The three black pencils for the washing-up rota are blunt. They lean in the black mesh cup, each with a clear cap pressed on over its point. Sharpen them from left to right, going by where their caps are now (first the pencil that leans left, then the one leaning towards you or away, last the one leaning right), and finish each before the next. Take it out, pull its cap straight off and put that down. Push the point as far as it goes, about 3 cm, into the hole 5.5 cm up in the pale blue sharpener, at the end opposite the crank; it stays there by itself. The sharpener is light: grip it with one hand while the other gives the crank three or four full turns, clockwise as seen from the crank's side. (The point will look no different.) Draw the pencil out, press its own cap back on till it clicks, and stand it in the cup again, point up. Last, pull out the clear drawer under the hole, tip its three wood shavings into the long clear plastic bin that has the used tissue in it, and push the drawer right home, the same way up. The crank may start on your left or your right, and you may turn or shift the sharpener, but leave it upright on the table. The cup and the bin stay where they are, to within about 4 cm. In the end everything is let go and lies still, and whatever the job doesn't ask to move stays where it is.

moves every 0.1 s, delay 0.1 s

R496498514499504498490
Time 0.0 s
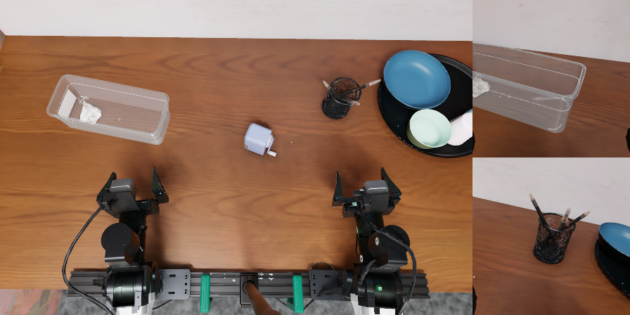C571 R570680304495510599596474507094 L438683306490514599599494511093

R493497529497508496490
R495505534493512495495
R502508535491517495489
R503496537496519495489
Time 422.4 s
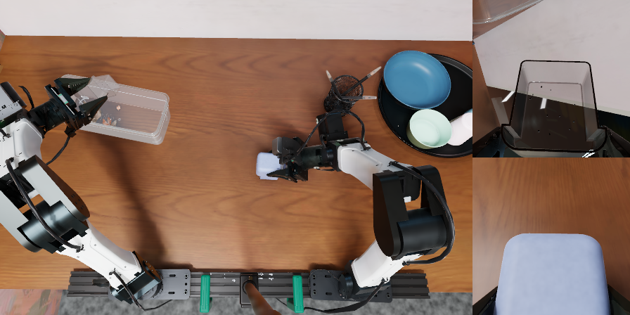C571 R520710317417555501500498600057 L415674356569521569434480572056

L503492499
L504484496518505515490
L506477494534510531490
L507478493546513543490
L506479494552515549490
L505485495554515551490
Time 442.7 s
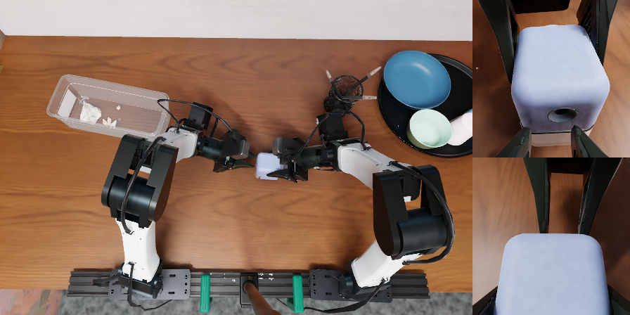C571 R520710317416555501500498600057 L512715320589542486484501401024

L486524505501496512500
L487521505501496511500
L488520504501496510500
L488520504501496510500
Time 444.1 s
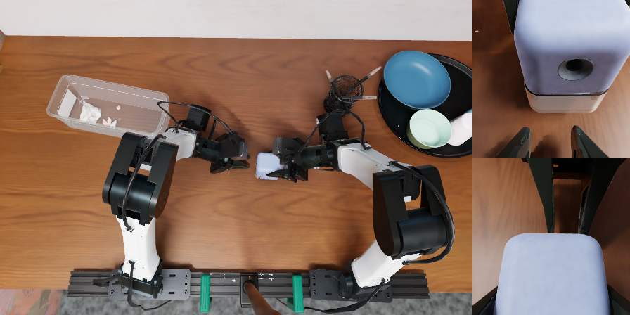C571 R520710317416555501500498600057 L508721321585551489487500401024

L498502499
L497504500
L494507502501499504500
L493509503502498505500
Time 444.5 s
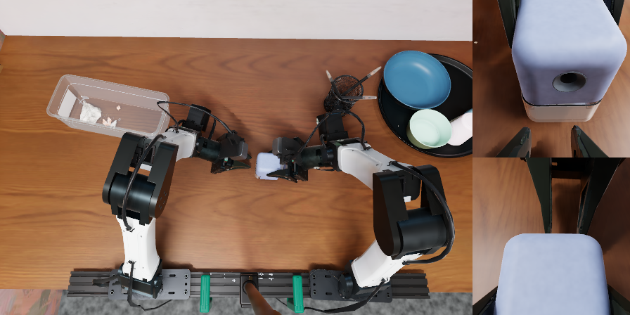C571 R520710317416555501500498600057 L509719320588547487486499401024

L493509503502498506500
L493510503502498507500
L493511503502498507500
L493511503502498507500
L493511504502498507500
L493511504502498507500
L493511504502498507500
L493511503502498507500
L493511504502498507500
L493510503502498507500
L493510503502498507500
L493511503502498507500
L494510503502498507500
L494510503502498507500
L493511503502498507500
L493510503502498507500
L494511503502498507500
L494511503502498507500
L493510503502498507500
L493510503502498507500
L494510503502498507500
L491515504503498510500
L489518505503497512500
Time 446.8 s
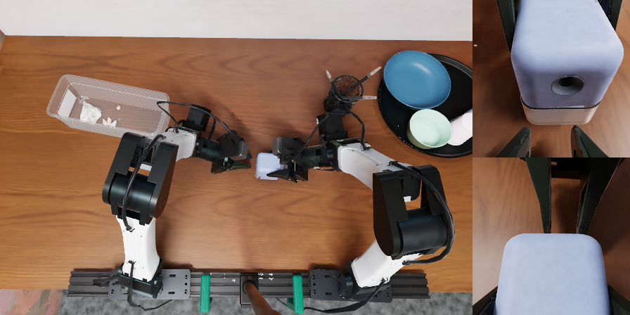C571 R520710317416554501500498600057 L510719320588546487486499401024

L487519506504497513500
L489518505503497511500
L490515504503497510500
L491513503502498509500
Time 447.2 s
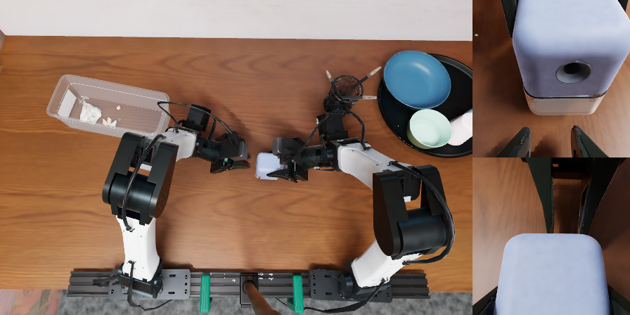C571 R520710317416554501500498600057 L509720321586550489487501401024

L494507501501499505500
L498501500500500501500
L498501500
L498503501
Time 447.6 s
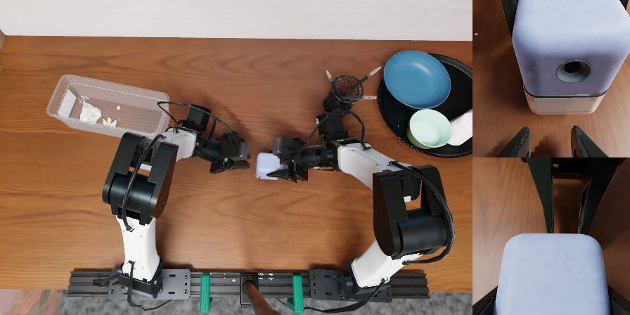C571 R520710317416554501500498600057 L509720321586549488486501401024

L497505502501499503500
L496506502501499504500
L495506502500498504500
L495507502500498504500
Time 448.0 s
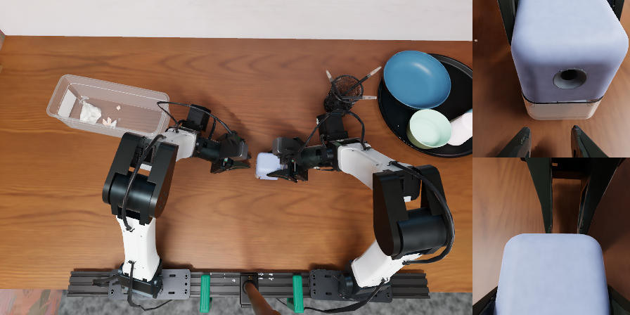C571 R520710317416554501500498600057 L509719320587548488486500401024

L495507502501498505500
L495507502501498505500
L495508502501498505500
L495508502501498505500
L495508502501498505500
L495508502501498505500
L495508502501498505500
L495507502501498505500
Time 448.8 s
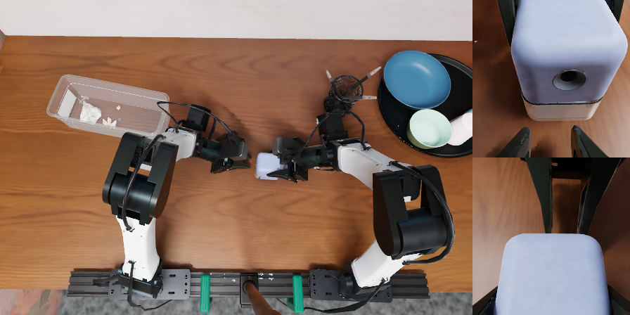C571 R520710317416554501500498600057 L509719321587548488486501401024

L496506501500499504500
L496504500500499503500
L497503500
L497503500
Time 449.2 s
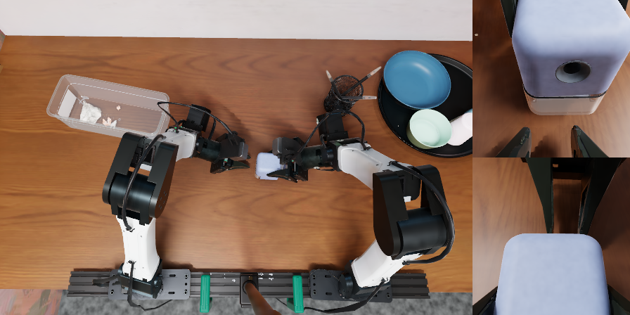C571 R520710317416554501500498600057 L509720321586550489487501401024

L497503500
L497502500
L498502500
L498502500
L498502500
L498502500
L498502500
L498502500
L503502497
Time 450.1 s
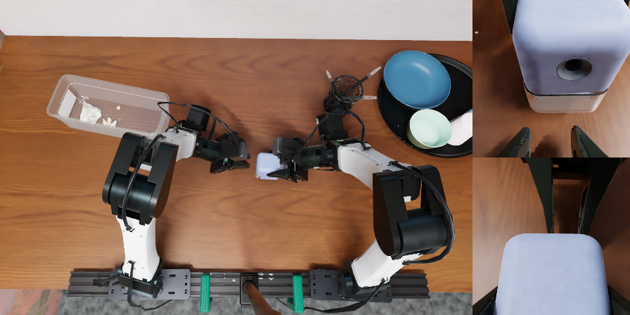C571 R520710317416554501500498600057 L508721321585551489487501401024

L509502494
L513502493
L515500492
L513498493
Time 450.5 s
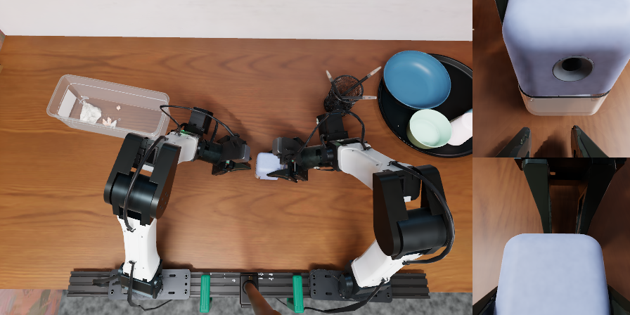C571 R520710317416554501500498600057 L511723320585551490488501401024

L509497496
L508496497
L509495497
L511495496
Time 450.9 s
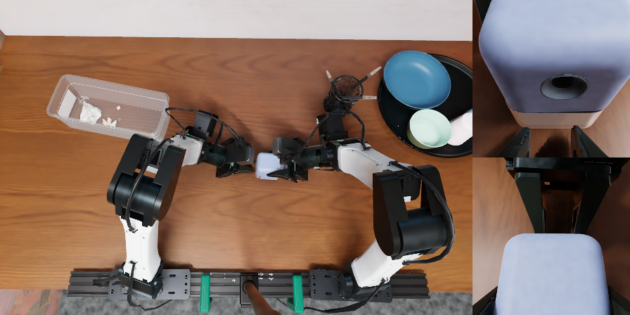C571 R520710317416555501500498600057 L512723319585552490489499401024

L512495495
L511494495
L510493495
L510492495501503498500
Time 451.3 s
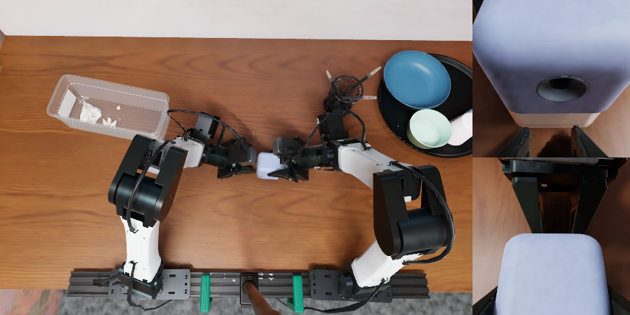C571 R520710317417555502501498600057 L513724319585553491490499400024

L509492495501503498500
L509492495501503498500
L510492495501503498500
L510492495501503498500
L509492495501503498500
L509492495501503498500
L510492495502503498500
L510492495501503498500
L509492495501503498500
L509492495501503498500
L509492495501503498500
L509492495501503498500
L509492495502503498500
L509492495501503498500
L508492495501503498500
